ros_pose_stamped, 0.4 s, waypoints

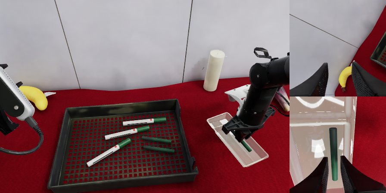R 360 -295 29, -1 0 -100, 32 -95 -1, 17. L 337 249 312, 92 -18 -34, -38 -47 -79, 34. Camera -16 6 570, 73 -4 -69, -8 -100 -3
right_pose: {position: {x: 0.3605, y: -0.2953, z: 0.0288}, orientation: {x: -0.987, y: -0.161, z: 0.007, w: 0.002}}
right_gripper: {position: 0.0170}
left_pose: {position: {x: 0.3373, y: 0.2489, z: 0.3117}, orientation: {x: -0.676, y: 0.461, z: -0.528, w: 0.227}}
left_gripper: {position: 0.0340}

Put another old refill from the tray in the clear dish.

right_pose: {position: {x: 0.3561, y: -0.2918, z: 0.0498}, orientation: {x: -0.984, y: -0.177, z: 0.013, w: 0.003}}
right_gripper: {position: 0.0150}
left_pose: {position: {x: 0.3372, y: 0.2489, z: 0.3117}, orientation: {x: -0.676, y: 0.461, z: -0.528, w: 0.227}}
